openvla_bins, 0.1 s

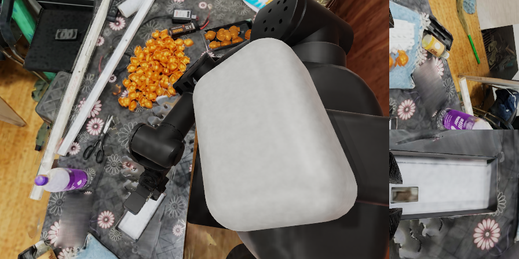R -176 241 814, -31 53 79, -83 -56 5, 30. L -270 502 548, -70 -29 66, 52 -83 18, 92. Camera 900, 0 -23 -97

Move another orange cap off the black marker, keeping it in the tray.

134 109 121 129 128 128 84 128 128 128 128 128 128 255
